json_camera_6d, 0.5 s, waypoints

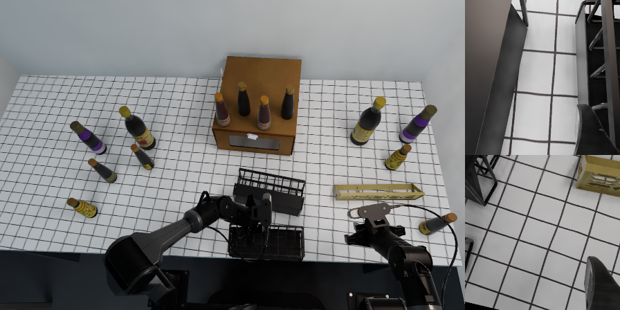R 354 193 818, -1 -8 100, 98 -18 -1, 24. L 101 212 919, 64 36 68, -5 90 -43, 23. Camera 1029, -10 -43 -90
{"right": {"position": [0.354, 0.193, 0.818], "rotation": [-0.176, -0.981, -0.082, 0.984, -0.176, -0.008], "gripper": 0.024}, "left": {"position": [0.101, 0.212, 0.919], "rotation": [0.769, -0.235, -0.594, -0.053, 0.903, -0.426], "gripper": 0.023}}

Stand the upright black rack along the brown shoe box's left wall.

{"right": {"position": [0.354, 0.193, 0.818], "rotation": [-0.176, -0.981, -0.083, 0.984, -0.176, -0.009], "gripper": 0.024}, "left": {"position": [0.104, 0.223, 0.935], "rotation": [0.777, -0.237, -0.583, -0.054, 0.897, -0.438], "gripper": 0.024}}
